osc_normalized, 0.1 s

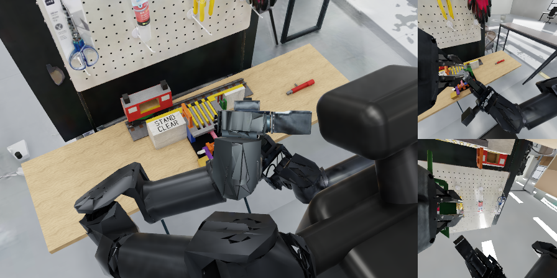R 417 0 303, 66 38 64, -67 -7 74, 30. L 361 6 384, 50 -43 -75, -67 35 -65, 22. Camera -75 335 1080, 50 -26 -83, -45 -89 0

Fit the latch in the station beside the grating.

[-0.005, 0.016, 0.006, -0.021, -0.026, -0.004, 1.00, 0.000, 0.000, 0.000, 0.000, 0.000, 0.000, 0.58]
